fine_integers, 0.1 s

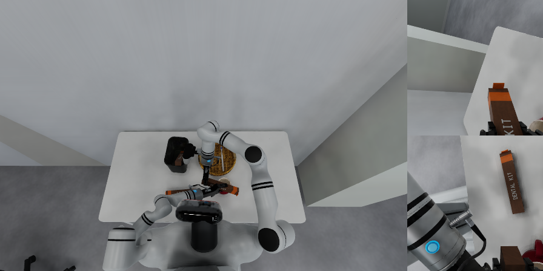R 279 -35 261, -34 7 -94, 92 -16 -35, 35. L 246 -119 224, 32 -84 -44, -26 37 -89, 34. Camera -28 -29 1269, 49 0 -87, -5 -100 -2
27924,-3469,26130,-21830,-18312,3215,3493,24564,-11905,22415,-6064,24911,-15812,3446

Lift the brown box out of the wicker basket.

27924,-3469,26130,-21838,-18310,3238,3522,24380,-11915,22258,-6056,24968,-15778,2527
